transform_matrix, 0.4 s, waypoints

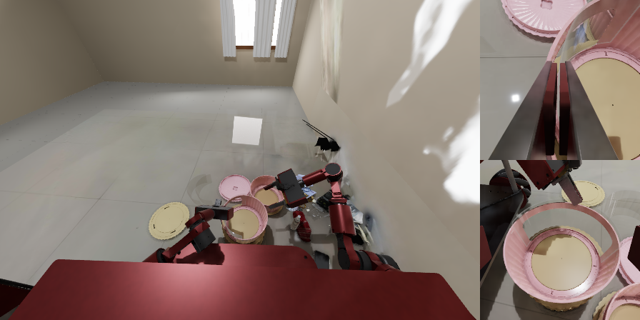R 491 -120 369, -12 84 -53, 99 14 0, 92. L 498 103 239, 60 -23 -77, -16 -97 16, 2. Base. Camera 91 1 974, 73 2 -69, 3 -100 0
right matrix: -0.073 0.990 -0.120 0.491 0.526 0.140 0.839 -0.120 0.847 -0.002 -0.531 0.369; gripper: 0.092
left matrix: 0.783 -0.158 0.602 0.498 -0.023 -0.974 -0.226 0.103 0.622 0.163 -0.766 0.239; gripper: 0.002
base: 0.000 0.000 0.000

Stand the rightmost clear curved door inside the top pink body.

right matrix: -0.072 0.990 -0.119 0.491 0.526 0.140 0.839 -0.120 0.848 -0.002 -0.531 0.369
left matrix: 0.783 -0.156 0.602 0.498 -0.023 -0.975 -0.223 0.105 0.621 0.161 -0.767 0.237; gripper: 0.017
base: 0.000 0.000 0.001
